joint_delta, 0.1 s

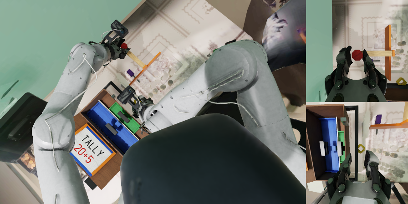R joints 23 -93 -51 -112 77 37 -28, 339 40 138, 47 28 -84, 48 -88 -2, 39. L joints 7 -81 22 -37 6 -29 -15, 607 15 138, 33 -58 -74, -87 -49 0, 30. Camera 190 20 1054, 15 -5 -99, -32 -95 0

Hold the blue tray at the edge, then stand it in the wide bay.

R492476516526514509524499 L501499500500500500501470
